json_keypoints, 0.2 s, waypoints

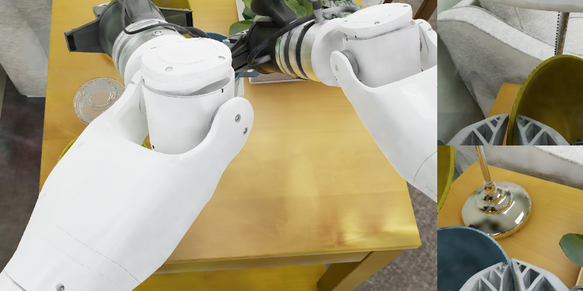R 651 98 152, 56 50 -66, 57 -81 -14, 5. L 617 261 275, 80 32 -50, 32 -94 -10, 4. Camera 144 178 835, 44 -7 -89, -4 -100 6
{"right": {"points": [583.7, 38.1, 230.7, 643.7, 108.7, 153.4, 658.0, 88.2, 149.9]}, "left": {"points": [521.1, 222.4, 335.7, 621.3, 249.6, 274.2, 613.4, 272.7, 276.6]}}

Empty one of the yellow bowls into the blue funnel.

{"right": {"points": [583.9, 38.1, 230.9, 645.3, 106.6, 153.2, 656.6, 90.3, 150.4]}, "left": {"points": [518.0, 206.5, 334.2, 621.9, 236.1, 280.8, 616.7, 255.0, 284.9]}}
